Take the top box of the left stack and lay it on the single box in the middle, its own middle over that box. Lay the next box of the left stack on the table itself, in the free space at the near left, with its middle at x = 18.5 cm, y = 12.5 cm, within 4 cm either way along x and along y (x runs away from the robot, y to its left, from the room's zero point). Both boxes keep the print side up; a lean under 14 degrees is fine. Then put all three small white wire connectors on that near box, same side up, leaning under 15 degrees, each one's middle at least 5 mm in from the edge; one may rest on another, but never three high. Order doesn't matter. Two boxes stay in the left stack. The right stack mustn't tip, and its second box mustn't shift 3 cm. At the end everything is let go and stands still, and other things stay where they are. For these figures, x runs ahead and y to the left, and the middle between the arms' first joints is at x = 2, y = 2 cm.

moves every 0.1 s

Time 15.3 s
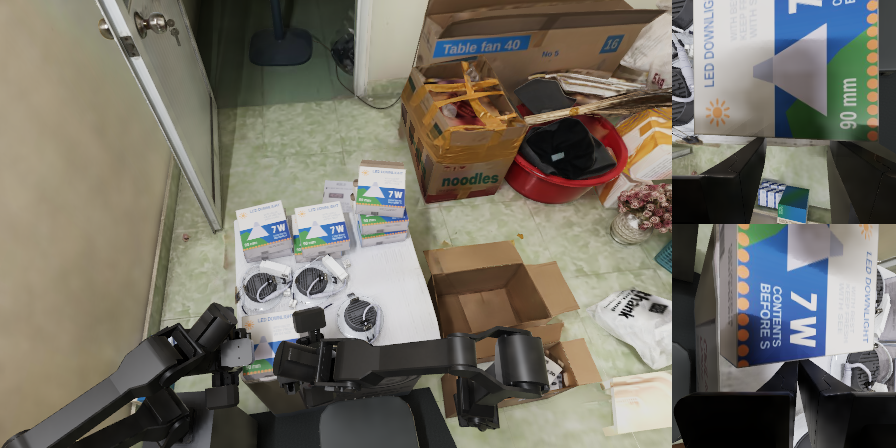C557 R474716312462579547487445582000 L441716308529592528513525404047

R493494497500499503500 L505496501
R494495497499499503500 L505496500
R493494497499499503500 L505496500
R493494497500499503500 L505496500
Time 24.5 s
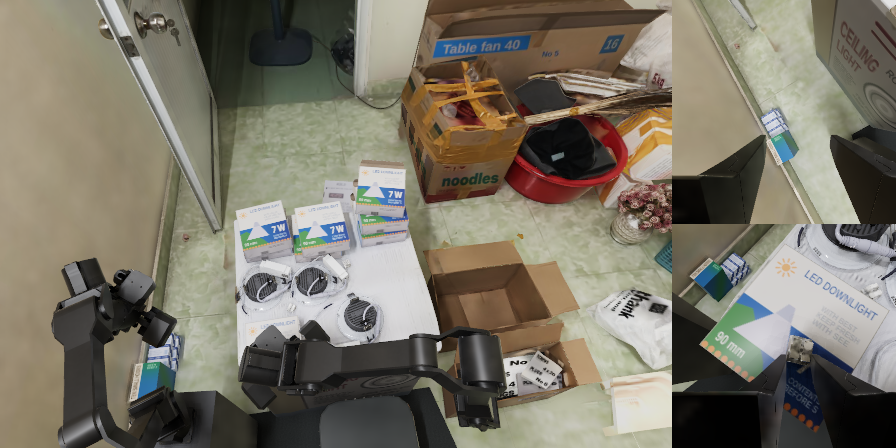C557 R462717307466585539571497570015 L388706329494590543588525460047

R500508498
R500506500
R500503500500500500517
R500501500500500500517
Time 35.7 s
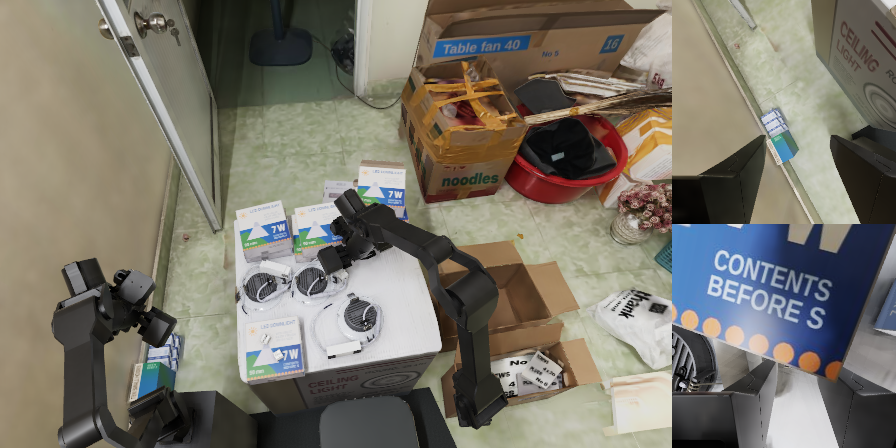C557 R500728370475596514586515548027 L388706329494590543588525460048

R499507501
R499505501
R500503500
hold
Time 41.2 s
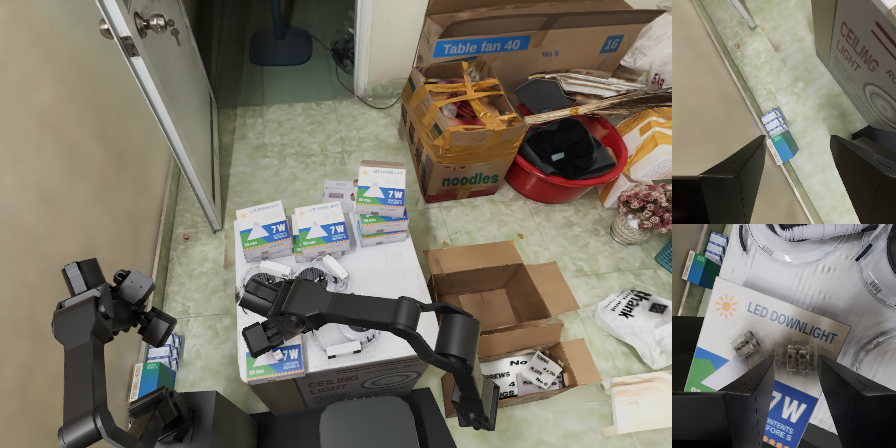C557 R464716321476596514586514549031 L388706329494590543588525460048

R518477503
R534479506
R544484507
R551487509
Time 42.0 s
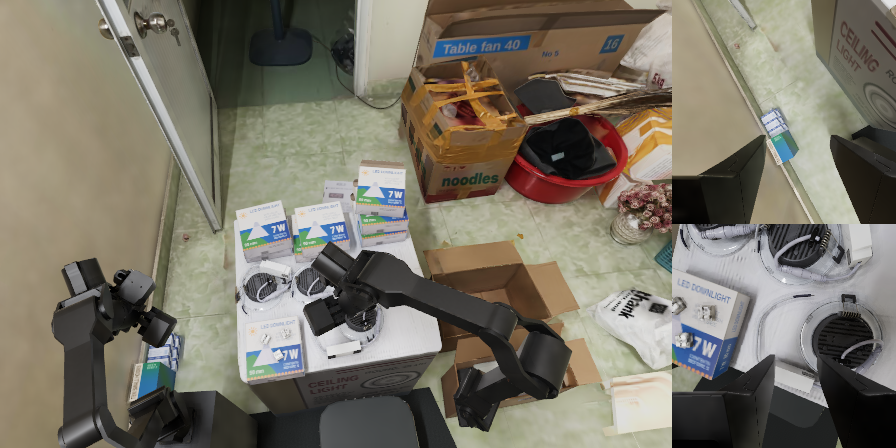C557 R497703327476596514586515548031 L388706329494590543588525460048

R522495504
R509498501
R503500500
hold
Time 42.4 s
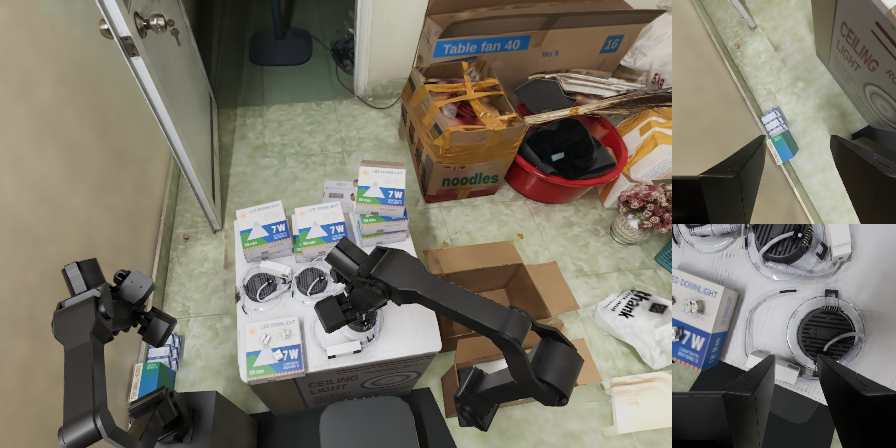C557 R501702327476596514586515548031 L388706329494590543588525460048

hold
hold
hold
hold
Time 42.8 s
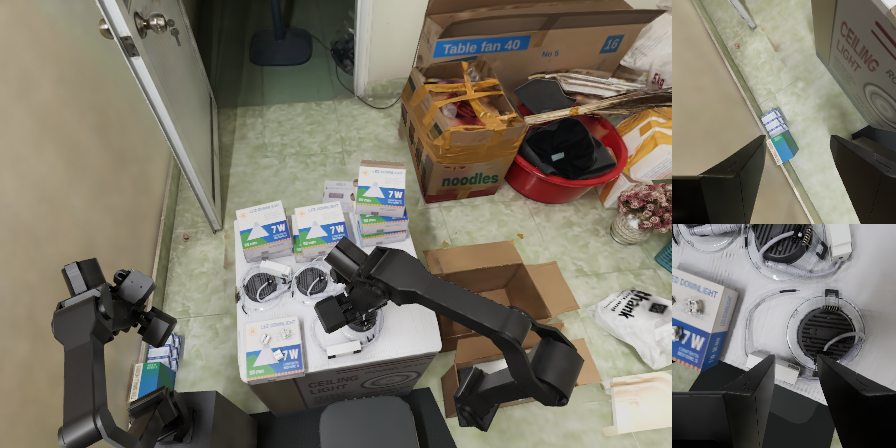C557 R501702327476596514586515548031 L388706329494590543588525460048

hold
hold
hold
hold
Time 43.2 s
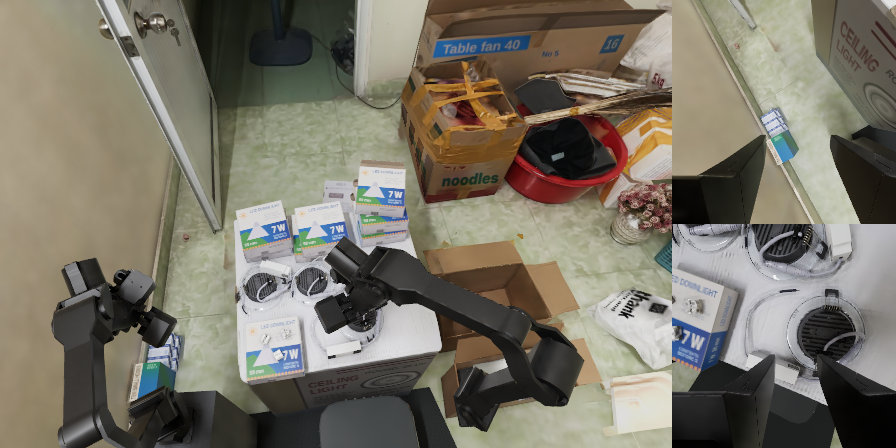C557 R501702327476596514586515548031 L388706329494590543588525460048

hold
hold
hold
hold
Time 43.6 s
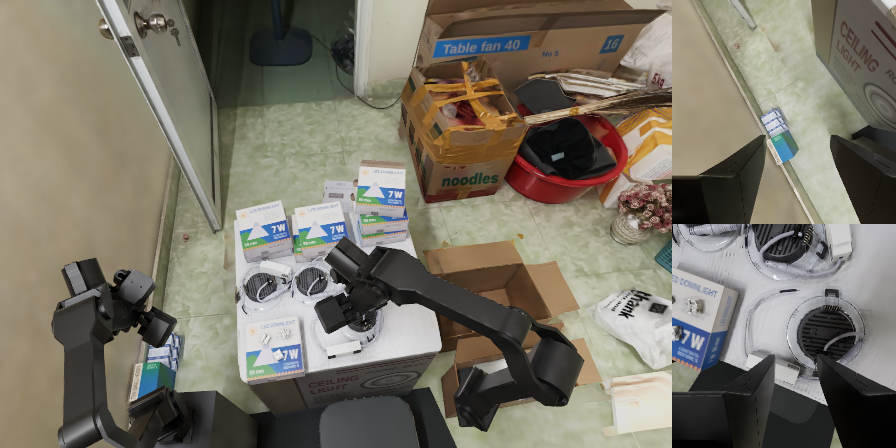C557 R501702327476596514586515548031 L388706329494590543588525460048

done
